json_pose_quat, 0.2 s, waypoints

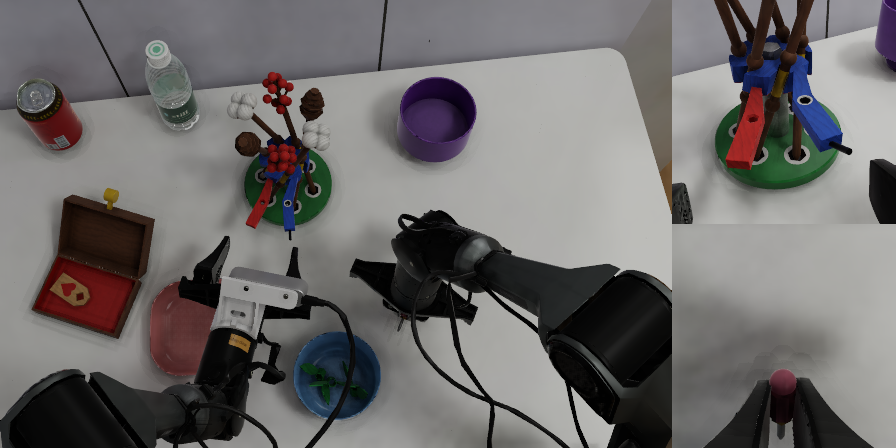R 253 -124 38, -7 3 -100, -50 -87 1, 11. L 332 61 106, 90 -27 -34, -29 -96 0, 84. Camera 17 -1 1018, 35 -4 -94, -12 -99 0
{"right": {"position": [0.253, -0.124, 0.038], "rotation": [0.004, -0.966, 0.256, 0.039], "gripper": 0.011}, "left": {"position": [0.332, 0.061, 0.106], "rotation": [0.083, 0.809, -0.121, 0.570], "gripper": 0.084}}

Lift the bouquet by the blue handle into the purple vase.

{"right": {"position": [0.254, -0.124, 0.061], "rotation": [0.005, -0.966, 0.255, 0.037], "gripper": 0.003}, "left": {"position": [0.331, 0.061, 0.106], "rotation": [0.083, 0.808, -0.122, 0.570]}}
